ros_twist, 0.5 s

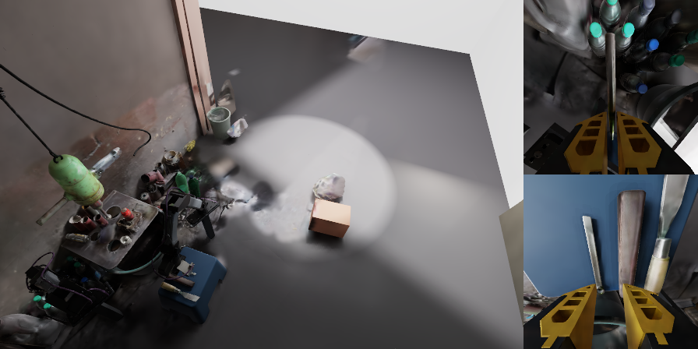R -169 -40 -30, -3 11 -99, -36 93 11, 30. L 134 418 49, 18 15 -97, 72 -70 2, 8. Camera -842 3 1418, 43 -46 -78, -74 -68 0

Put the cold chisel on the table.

right_twist: {linear: {x: 0.079, y: -0.025, z: 0.050}, angular: {x: -0.03, y: 0.00, z: -0.74}}
right_gripper: {position: 0.035}
left_twist: {linear: {x: 0.016, y: -0.048, z: 0.005}, angular: {x: 0.00, y: 0.00, z: -0.07}}
left_gripper: {position: 0.000}
